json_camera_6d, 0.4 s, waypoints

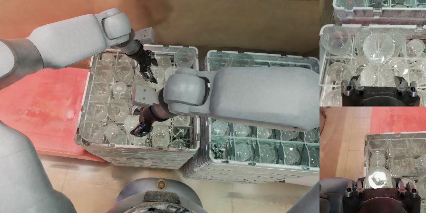R -89 58 683, -49 29 82, 8 -92 38, 59. L -12 -132 855, 41 35 84, -5 93 -37, 75. Camera 1590, 0 -36 -93
{"right": {"position": [-0.089, 0.058, 0.683], "rotation": [-0.867, -0.254, -0.429, 0.084, -0.922, 0.377], "gripper": 0.059}, "left": {"position": [-0.012, -0.132, 0.855], "rotation": [0.909, -0.110, -0.403, -0.051, 0.929, -0.367], "gripper": 0.075}}

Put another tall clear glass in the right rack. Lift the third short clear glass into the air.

{"right": {"position": [-0.029, 0.018, 0.615], "rotation": [-0.856, -0.283, -0.433, 0.127, -0.927, 0.354], "gripper": 0.018}, "left": {"position": [-0.012, -0.132, 0.855], "rotation": [0.909, -0.110, -0.402, -0.050, 0.929, -0.368], "gripper": 0.034}}
